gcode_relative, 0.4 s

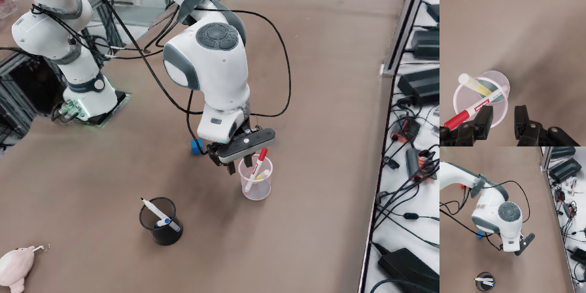R 661 -173 126, 1 4 -100, -70 -71 -4, 28. Camera 878 -596 738, -35 57 -74, 91 41 -12

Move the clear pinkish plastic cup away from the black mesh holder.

G91 G1 X-2.0 Y0.3 Z-21.7 A0.1 B-0.1 C-0.1 S28.1
